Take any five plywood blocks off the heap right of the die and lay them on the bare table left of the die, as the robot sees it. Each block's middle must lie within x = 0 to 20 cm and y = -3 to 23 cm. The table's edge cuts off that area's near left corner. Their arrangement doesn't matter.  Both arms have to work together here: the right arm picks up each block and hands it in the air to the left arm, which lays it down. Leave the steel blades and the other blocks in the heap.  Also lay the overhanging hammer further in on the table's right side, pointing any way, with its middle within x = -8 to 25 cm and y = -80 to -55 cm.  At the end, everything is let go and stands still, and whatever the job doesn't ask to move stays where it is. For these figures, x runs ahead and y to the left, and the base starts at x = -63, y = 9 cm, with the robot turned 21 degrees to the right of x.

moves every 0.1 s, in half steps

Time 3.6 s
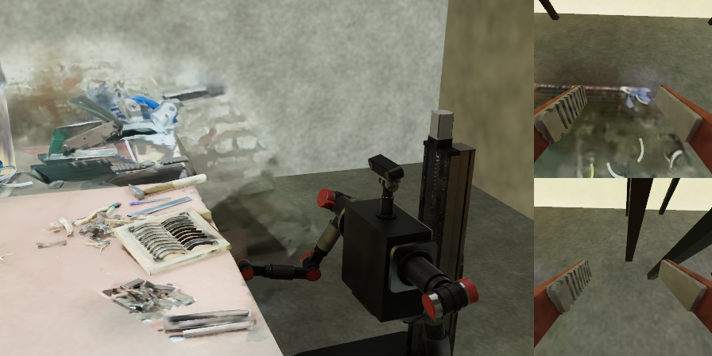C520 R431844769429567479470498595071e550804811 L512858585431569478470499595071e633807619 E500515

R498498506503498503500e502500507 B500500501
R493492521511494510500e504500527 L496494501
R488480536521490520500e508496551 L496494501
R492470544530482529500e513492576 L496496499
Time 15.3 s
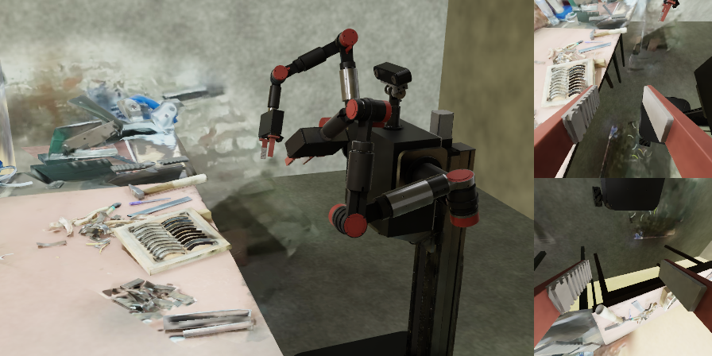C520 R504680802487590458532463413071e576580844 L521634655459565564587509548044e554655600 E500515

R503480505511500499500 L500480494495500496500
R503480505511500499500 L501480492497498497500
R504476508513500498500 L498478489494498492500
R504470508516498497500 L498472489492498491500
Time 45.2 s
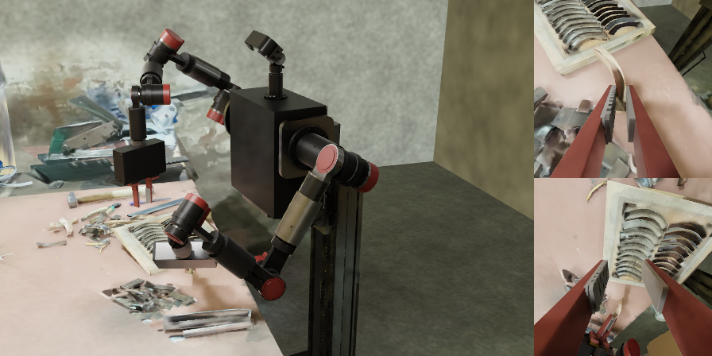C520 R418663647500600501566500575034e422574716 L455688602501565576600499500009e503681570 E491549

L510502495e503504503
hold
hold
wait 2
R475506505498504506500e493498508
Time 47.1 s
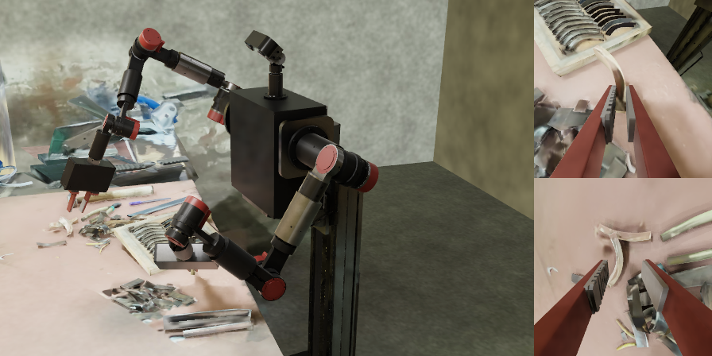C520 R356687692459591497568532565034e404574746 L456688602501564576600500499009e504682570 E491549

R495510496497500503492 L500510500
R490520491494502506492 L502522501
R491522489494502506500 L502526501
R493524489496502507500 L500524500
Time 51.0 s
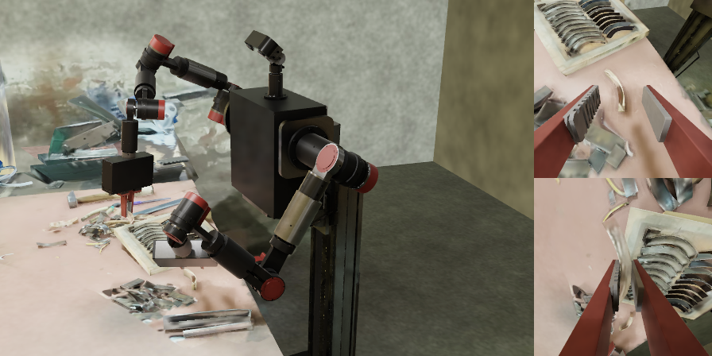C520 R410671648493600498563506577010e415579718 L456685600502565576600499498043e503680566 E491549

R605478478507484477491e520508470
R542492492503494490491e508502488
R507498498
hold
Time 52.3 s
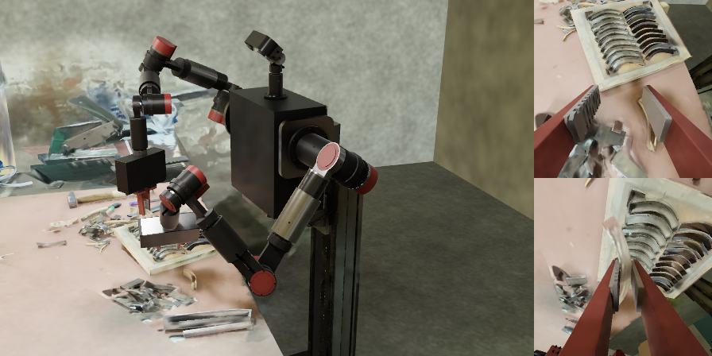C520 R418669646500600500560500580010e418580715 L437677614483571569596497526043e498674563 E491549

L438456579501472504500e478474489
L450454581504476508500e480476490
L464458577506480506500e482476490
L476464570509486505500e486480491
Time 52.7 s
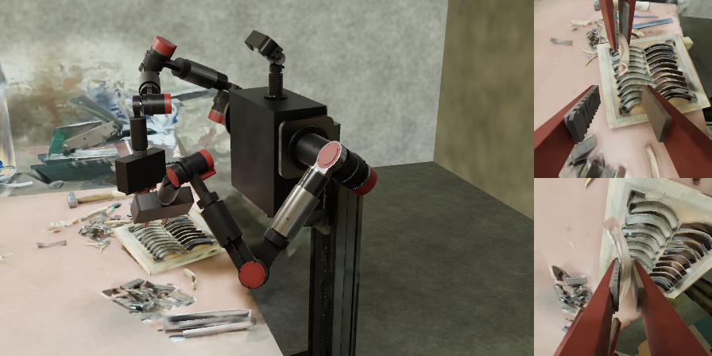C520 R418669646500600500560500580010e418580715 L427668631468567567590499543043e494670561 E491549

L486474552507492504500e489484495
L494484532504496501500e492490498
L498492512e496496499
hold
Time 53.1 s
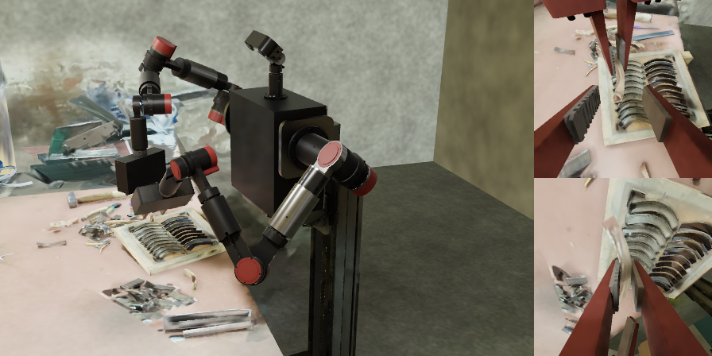C520 R418669646500600500560500580010e418580715 L425665636466565567589499546043e492668561 E491549

hold
hold
hold
L497504503500500500488
L496508507500502500488
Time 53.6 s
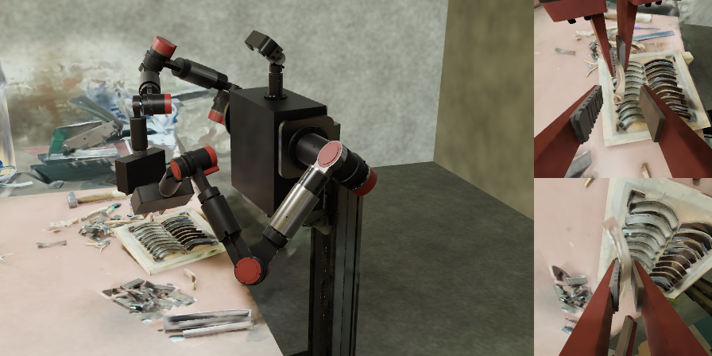C520 R418669646500600500560500580010e418580715 L425665637465565568589500546035e492668561 E491549

L496508507499502502494
L496506505
L496506505
L496506505500502500500
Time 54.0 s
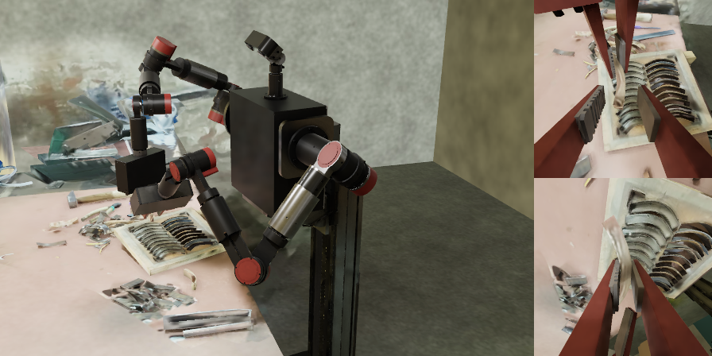C520 R418669646500600500560500580010e418580715 L424666638465565568589500546032e492668562 E491549

L498506506
L498504506
L496506505500502500500
L496506505
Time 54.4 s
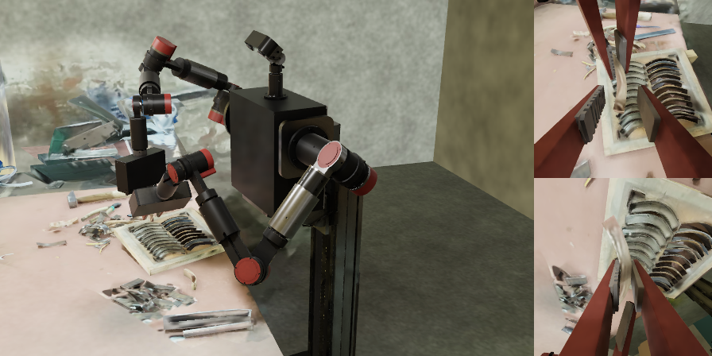C520 R418669646500600500560500580010e418580715 L424668639466565568590500544032e492669562 E491549

L498504506
L496504505502502501500
L496506505
L498506506
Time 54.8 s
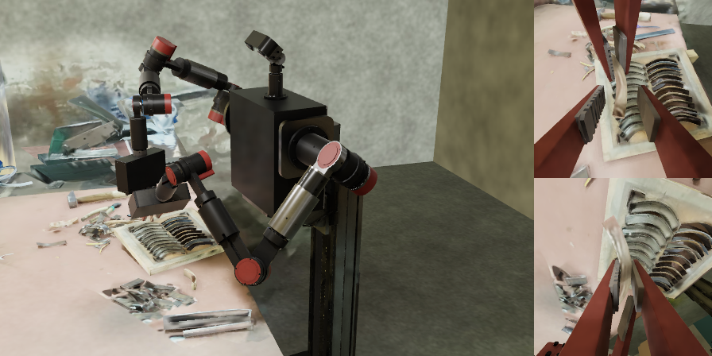C520 R418669646500600500560500580010e418580715 L423669640467564569590500544032e492669563 E491549

L499504504
L499502502500502500468
L499500502500502500468
L500500500500500500479
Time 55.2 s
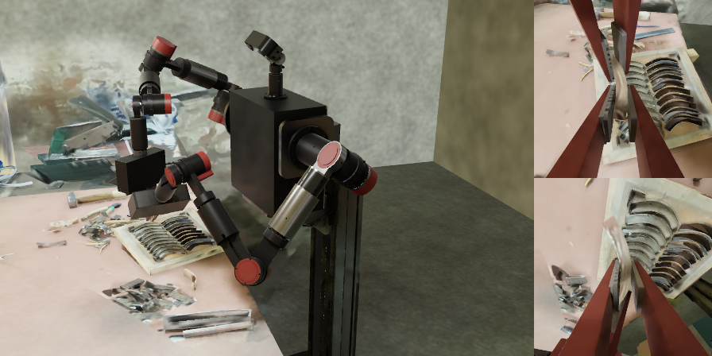C520 R419669646500600500559500581010e418580715 L423670641467564569590500543011e492669563 E491549

L500500500500500500491
L500500500500500500491
L500498500500500500491
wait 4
R500500500500500500525
R500500500500500500525
R502500501500498500517
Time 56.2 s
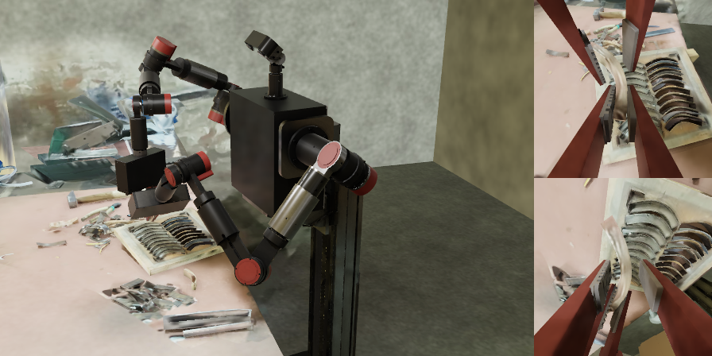C520 R419669646500600500560500580029e418580715 L423670641467564569590500543010e492669563 E491549

R500500500500498500505
hold
hold
hold
R496476505
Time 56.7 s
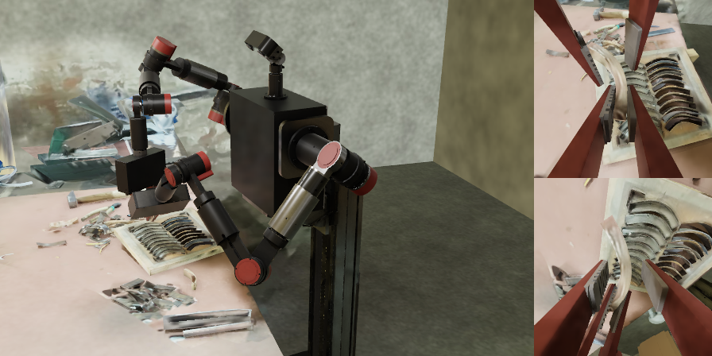C520 R419669647500600501559499580034e418580715 L423670641467564569590500543010e492669563 E491549

R491452508
R492468504
R497492501
hold
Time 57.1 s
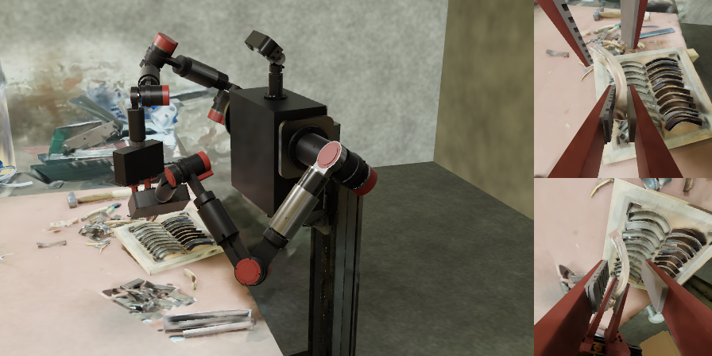C520 R417663647500600501560500580034e418578716 L423670641467564569590500543010e493670563 E491549

hold
L507506492498502499491e505502497
L528522471497508497491e518514491
L554540446498518493491e536526484
L579552428498526493491e553536479
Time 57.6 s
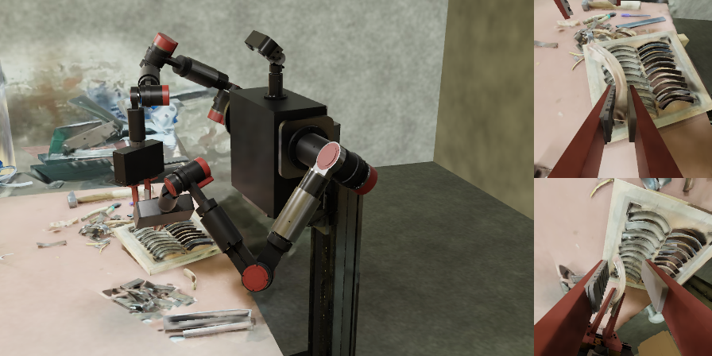C520 R417663647500600501560500580034e418578716 L431676633476566571594498533010e498673561 E491549

L600554420499530496491e564540476
L613550418501532496491e570540477
L614542422502534499491e569534479
L607534432503532503491e564526482
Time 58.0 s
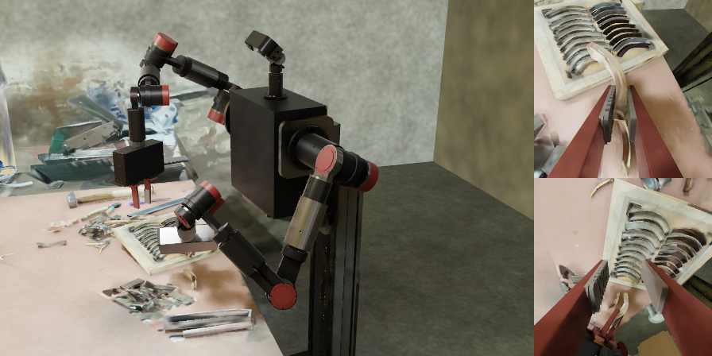C520 R417663647500600501560500580034e418578716 L452685618493566575599497511010e510680557 E491549

L584524451503524503491e552520489
L553514470502514501491e531510493
L520504489e511504497
hold
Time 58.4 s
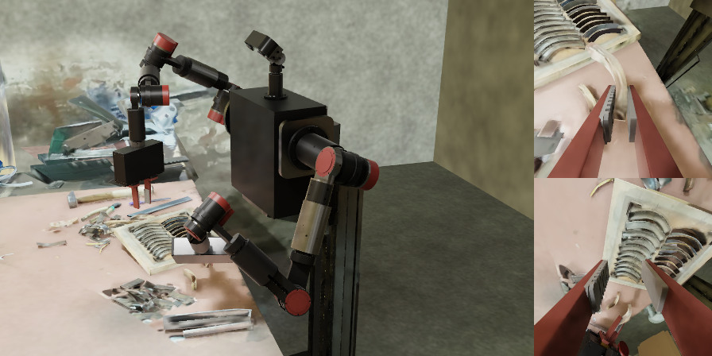C520 R417663647500600501560500580034e418578716 L464688610501565576600499499010e518683555 E491549

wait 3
R494500500500504500500e497500503
R478504504498516499500e491502508
R459508512499530497500e483504514
R437512520499544497500e477508520
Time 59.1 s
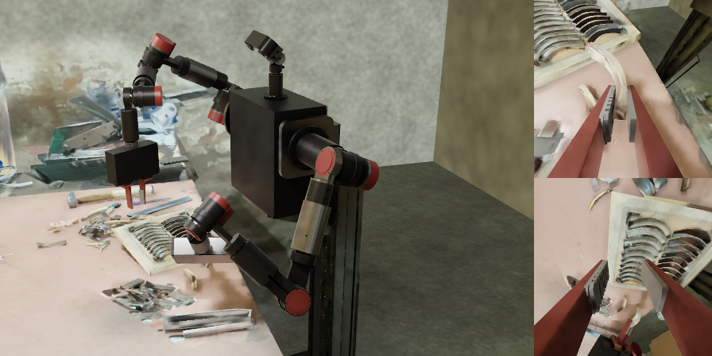C520 R411665649501600500572499569034e416579718 L464688610501565576600499499010e518683555 E491549

R421518526499556497500e471510525
R405524536499564496500e468514528
R395528547499572496500e465516533
R388532558501578498500e463518539
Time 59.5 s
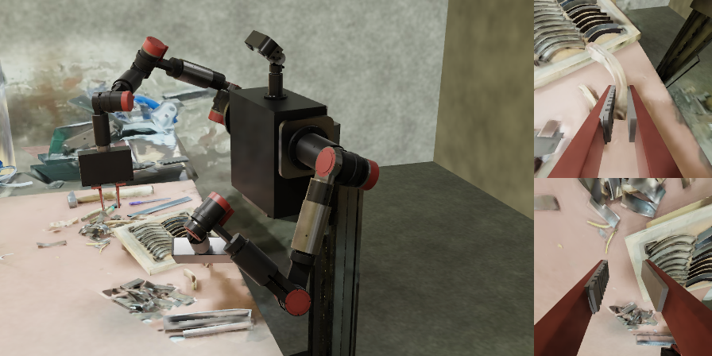C520 R390670658503600499597497524034e409582725 L464688610501565576600499499010e518683555 E491549

R387536568501580498500e462522541
R388538578501582498500e464522543
R389538587503582499500e468522542
R394538593503578499500e471522539
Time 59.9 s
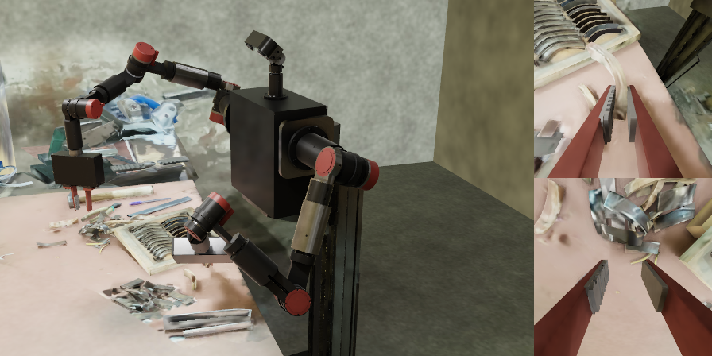C520 R369677673503600498595497469034e402586733 L464688610501565576600499499010e518683555 E491549

R409538591503572499500e474522538
R418534590504566501500e476520537
R432530584504558501500e482518532
R447526571504546501500e485514527
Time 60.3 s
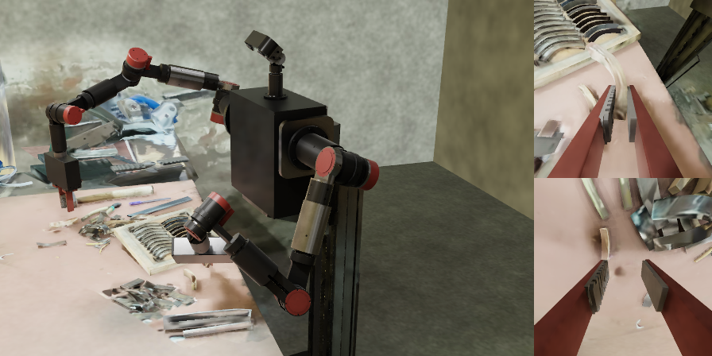C520 R351685692502600500567499426034e397590741 L464688610501565576600499499010e518683555 E491549

R463518553503532503500e490510520
R480510530501518503500e495504511
R491502510500508500500e499502504
hold
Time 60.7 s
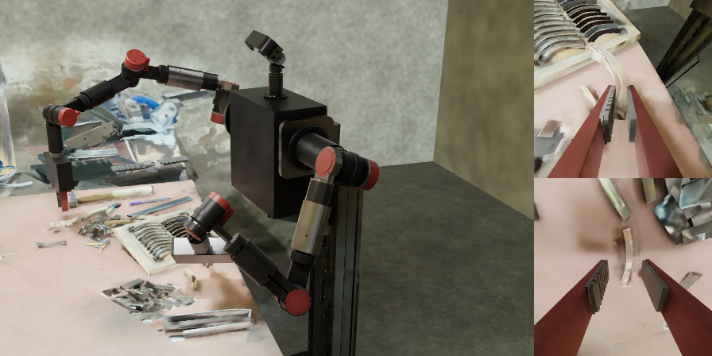C520 R345688699500600501554500416034e395592743 L464688610501565576600499499010e518683555 E491549

hold
hold
hold
R501512498500500500494 L498512499
R504524495500500500494 L499524497
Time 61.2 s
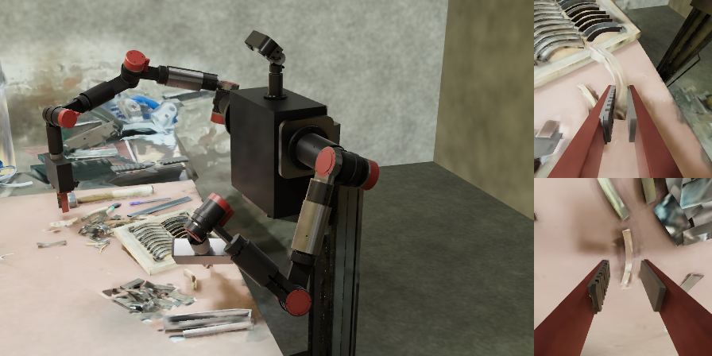C520 R345689699501600500553500415030e395593743 L464690610501565576600499499010e518684555 E491549

R504526493 L501526498501500503491
R504524493 L500526500
R504518495 L500520500
R501520498 L500514500
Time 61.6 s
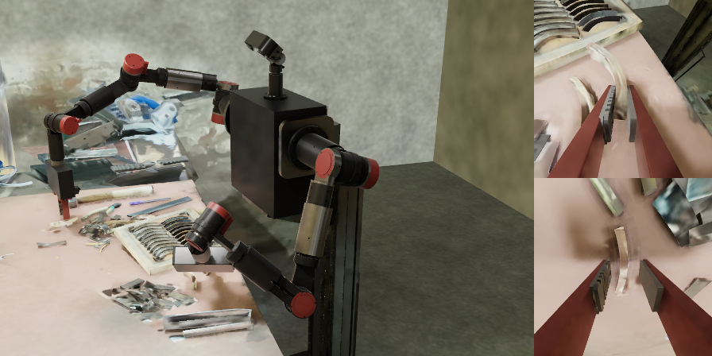C520 R346694697501600500553499415029e395595742 L464694610501564577600500499010e521686557 E491549

R500524500 L500514500
R500526500 L500516500
R500528500 L500516500
R500524500 L500512500
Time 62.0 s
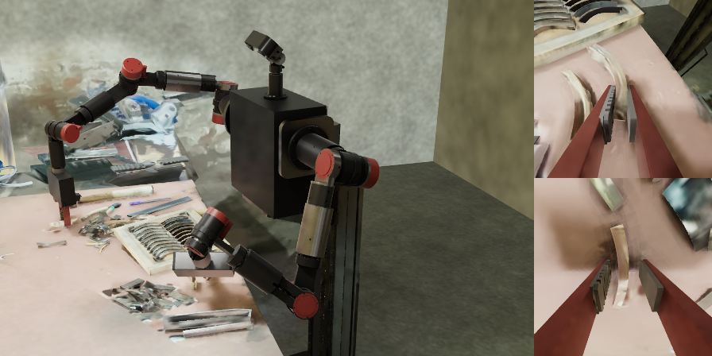C520 R346700697501600500553499415029e394598742 L464698610501564577600500499010e522687557 E491549

R500510500500500500471 L500506500500502500516
R500502500500500500471 L500502500500502500516
R500500500500500500481 L500500500500500500510
R500498500500500500491
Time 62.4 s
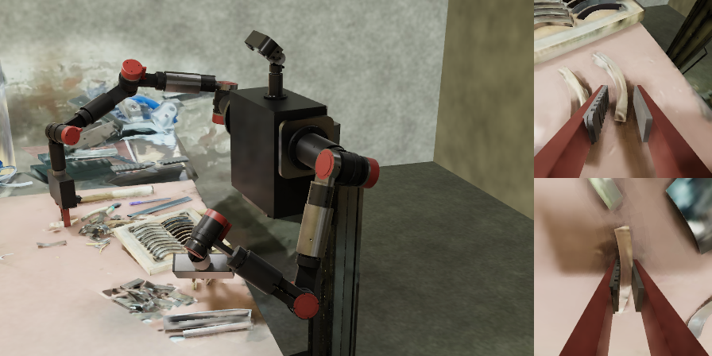C520 R347701697501600500554499416010e394599742 L464698610501564577600500498025e522687557 E491549

R500498500500500500491
R500500500500500500491
R500488500 L501486498
R500476500 L501476496
R500474500 L500474494
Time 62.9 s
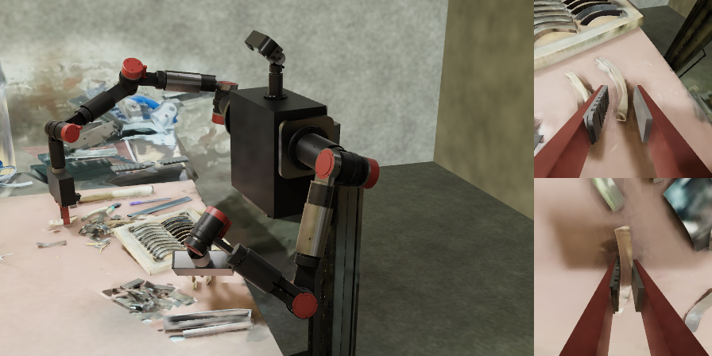C520 R346699698501600501554500416010e394598742 L464696610501564577600500498025e522686557 E491549

R500474500 L500472494
R500474500 L500472494
R500474500 L500472494500500500517
R500476500 L499472496500500500517
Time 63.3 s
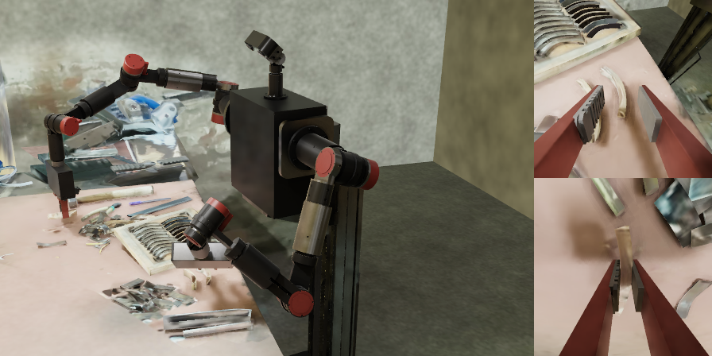C520 R346694698500600501553500416010e395595742 L464690609501564577600500498034e519684555 E491549

R500476500 L499474496500500500509
R500476500 L499474496
R498482499 L499480496
R501492498 L501490498
